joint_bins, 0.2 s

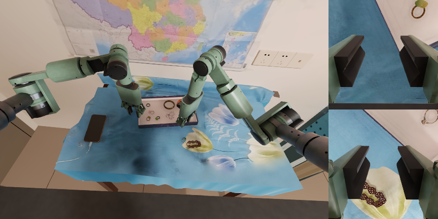R joints 149 -93 -112 -79 31 122 4, 518 -94 71, 7 3 -100, 73 -69 2, 28. L joints 23 80 -27 -87 -64 98 -61, 554 148 74, 3 -2 -100, -34 -94 1, 37. Torso joints 572. Base. Head 0 52. Camera 106 0 690, 61 1 -79, 4 -100 2

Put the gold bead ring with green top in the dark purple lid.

118 123 128 110 126 143 130 115 136 120 123 112 129 135 124 128 128 128 128 128 128 128
